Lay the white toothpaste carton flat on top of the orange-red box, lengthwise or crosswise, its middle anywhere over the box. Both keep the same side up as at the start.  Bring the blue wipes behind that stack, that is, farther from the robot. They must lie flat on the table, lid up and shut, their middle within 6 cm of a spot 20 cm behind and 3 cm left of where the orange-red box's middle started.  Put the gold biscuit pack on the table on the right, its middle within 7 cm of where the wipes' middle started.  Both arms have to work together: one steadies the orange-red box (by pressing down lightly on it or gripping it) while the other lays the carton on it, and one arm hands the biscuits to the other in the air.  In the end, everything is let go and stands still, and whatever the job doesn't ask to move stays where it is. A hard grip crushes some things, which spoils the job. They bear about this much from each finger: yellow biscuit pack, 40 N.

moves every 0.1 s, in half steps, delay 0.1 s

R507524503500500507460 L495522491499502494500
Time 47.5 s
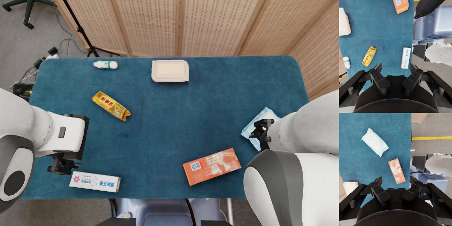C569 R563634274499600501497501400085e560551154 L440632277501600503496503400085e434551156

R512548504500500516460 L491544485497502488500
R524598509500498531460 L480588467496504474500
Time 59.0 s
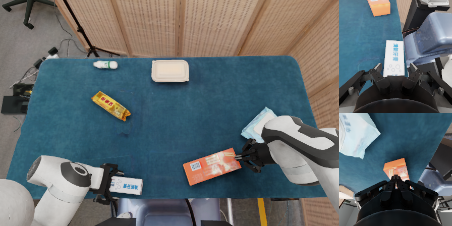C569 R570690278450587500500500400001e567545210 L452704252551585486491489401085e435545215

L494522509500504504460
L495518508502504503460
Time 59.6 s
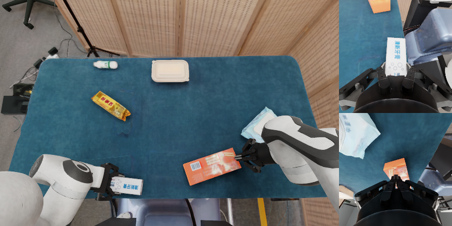C569 R570690278450587500500500400001e567545210 L451706253550586486490490401053e437546217

R472538500 L523408503499502503460
R472548503 L548360510503498501460
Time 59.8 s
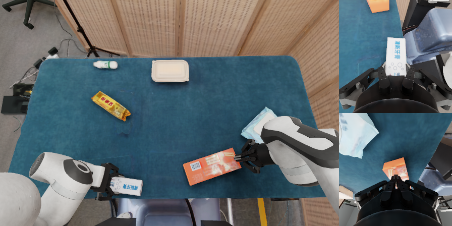C569 R569691277450587500499499400001e567545211 L451705253548586483487487402052e436546215

R480548505 L600346519508484498460
R490546506 L643348521512474493490
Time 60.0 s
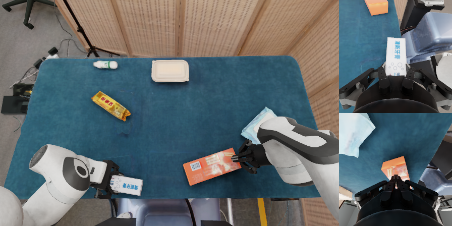C569 R567693277449586500499499400001e566546213 L454697255545587480487485402052e431544206

R495538508 L675388516510468494490
R499530510 L687430508507466496490
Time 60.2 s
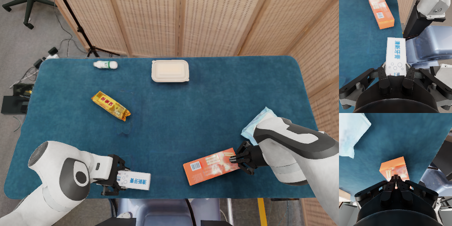C569 R566696276450586499499498400001e565547216 L468684259549586487494489401052e425543191

R499522514 L689468512504464500490
R499516517 L687492515502464503490
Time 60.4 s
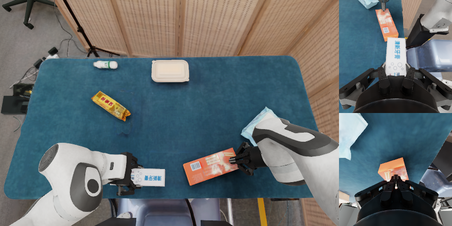C569 R566697276450586499499498400001e565547217 L480680259551586492500490400052e424543187

R499512517 L684502526500464504490
R499512517 L685508540500464504490
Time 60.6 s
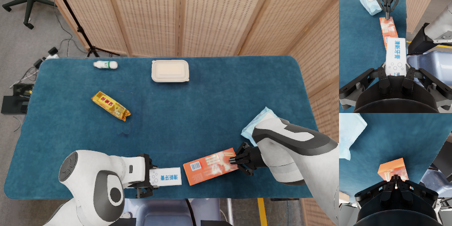C569 R566697276450586499499498400001e565547217 L494679259552585497509491401052e427543191

R499512517 L683520548499464505490
R500512516 L681530552500466507490
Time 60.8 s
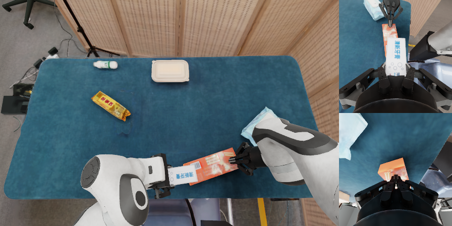C569 R566698276450586500499499400001e565547217 L508678260553585502517492402052e434543196

R500510512 L657544550500472507490
R502508508 L634554548500478504490
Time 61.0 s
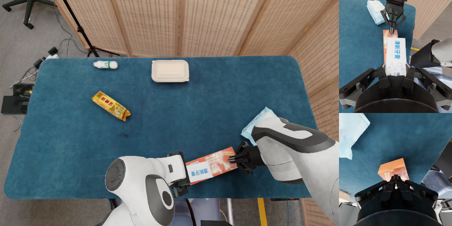C569 R565698277450586500499500400001e564548218 L521679262552585505523491403052e444543201

R502508503 L594560544500484504490
R503508501 L563562539502490503490
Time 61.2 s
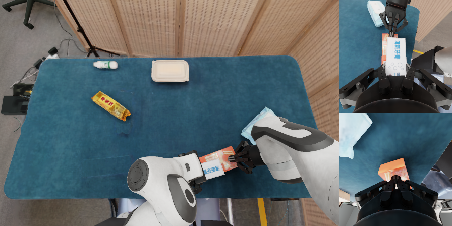C569 R565698278450586500500500400001e564548218 L531683263551586506528490404052e454546206

R503508501 L535550535504494502490
R503508501 L519536531504496502490
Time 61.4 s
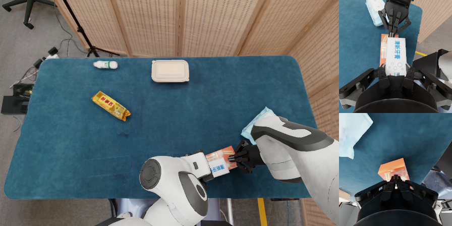C569 R565698278450586500500500400001e564548219 L535688264551586507530490405052e461548209

R503508501 L508518525505496501490
R503508501 L505502523505498501490
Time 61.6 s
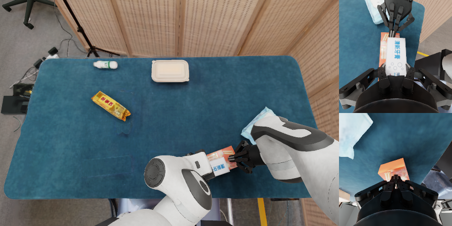C569 R565698278450586500500500400001e564548219 L537691265550586506530490405052e465550211

R503508501 L504494521505498501490
R503508501 L502490520
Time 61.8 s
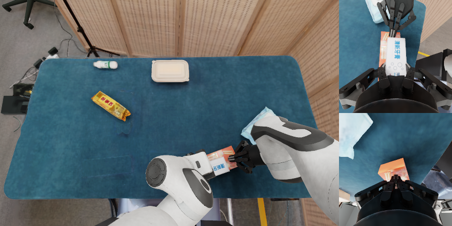C569 R565698278450586500500500400001e564548219 L537692265550587507530490405052e466551212

R503508501 L501490518
R503508501 L500490516
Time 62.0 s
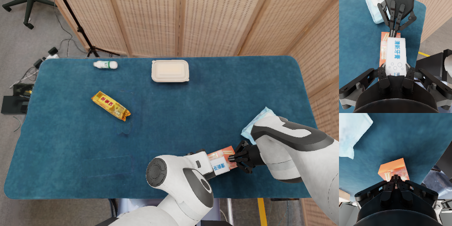C569 R565698278450586500500500400001e564548219 L537692266550587507531490405052e466551212

R503508501 L501492513
R504508500 L501494509
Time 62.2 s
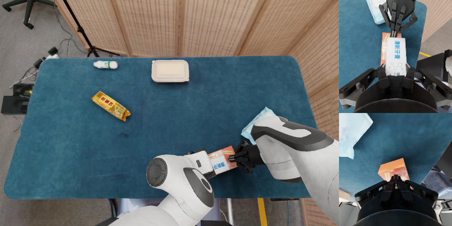C569 R565698278450586500500500400001e564548219 L537692267549587508531491405052e466551212

R504508500 L499496505
R504508500
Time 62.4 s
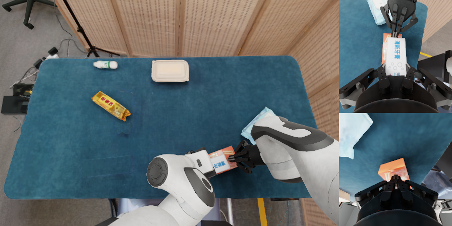C569 R565698278450586500500500400001e564548219 L537691268549587509531492405052e466551212

R504508500
R504508500
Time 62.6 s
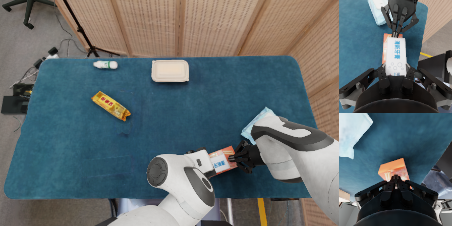C569 R565698278450586500500500400001e564548219 L537691268549587509531492405052e466551212

R504508500
R504508500
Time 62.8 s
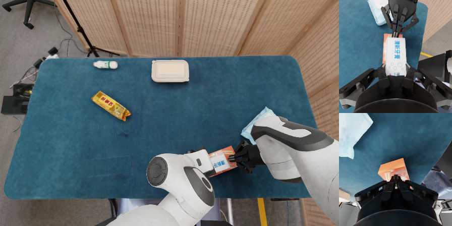C569 R565698278450586500500500400001e564548219 L537691268549587509531492405052e466551212

R504508500
R504508500
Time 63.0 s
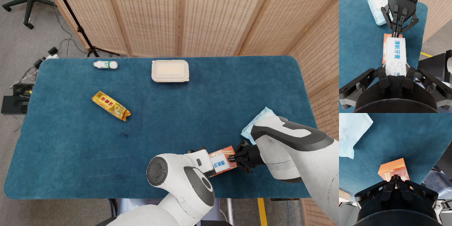C569 R565698278450586500500500400001e564548219 L537691268549587509531493405052e466551212

R504506500 L498512497
R504506500 L498522497499498498490
R504506500 L498530497
R504506500 L498536497
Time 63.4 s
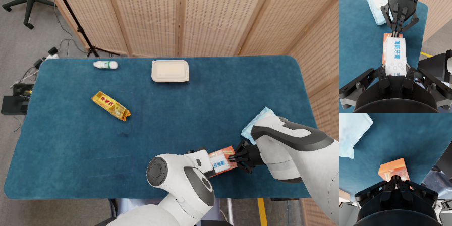C569 R565698278450586500500500400001e564548219 L537692268549587509531492405052e466551213

R504506500 L503532501
R504506500 L507528503
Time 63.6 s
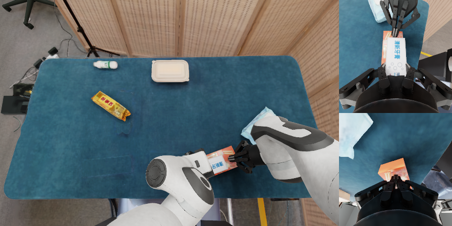C569 R565698278450586500500500400001e564548219 L536694267548587509532492405052e467552213

R504506500 L510518505
R504506500 L510514505
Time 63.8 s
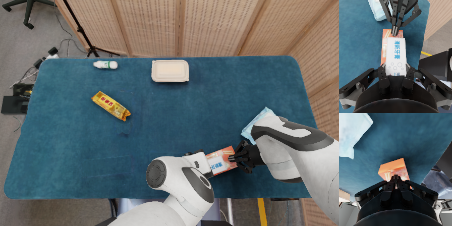C569 R565698278450586500500500400001e564548219 L536695267548587509532492405052e468552214

R504506500 L510514505500500496523
R504506500 L509514506500498496523
